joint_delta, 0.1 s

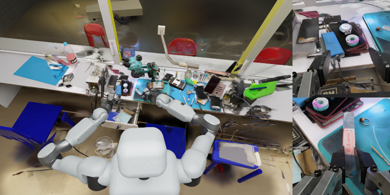R joints 1 55 -49 84 75 -30 10, 666 16 53, 59 49 -64, 63 -77 -1, 18. L joints 20 -28 29 -107 -78 19 -25, 630 219 111, 83 -24 -50, -27 -96 1, 56. Camera -107 -18 1215, 54 0 -84, -3 -100 -2

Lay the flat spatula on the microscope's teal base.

R496518490479488510496485 L500500500500500500500501
